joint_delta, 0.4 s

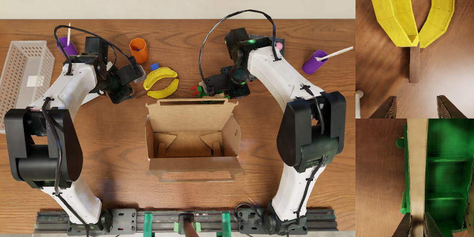R joints 15 122 97 -62 -5 -90, 403 -139 66, 1 9 -100, 97 24 3, 11. L joints -2 113 80 -44 21 58, 407 189 69, 20 -36 -91, -87 -49 1, 36. Camera 61 33 788, 33 -1 -94, 0 -100 1

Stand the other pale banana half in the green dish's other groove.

R500510505497500500489 L500500500500500500501
